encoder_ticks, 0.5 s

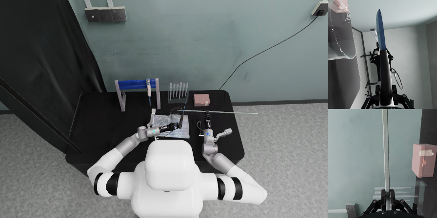R joints 2 46 -34 -109 135 -42 12, 515 -259 173, 100 -4 1, 1 1 -100, 8. L joints -26 30 49 -89 -114 33 -12, 414 -73 177, 28 -96 2, -10 -1 100, 23. Camera -136 5 1222, 54 2 -84, 3 -100 0
2065,2568,1661,805,3580,1573,2186,8,1754,2390,2602,1035,755,2425,1906,23

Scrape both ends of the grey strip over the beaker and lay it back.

2065,2568,1661,805,3580,1573,2186,2,1763,2436,2587,1032,748,2449,1877,13
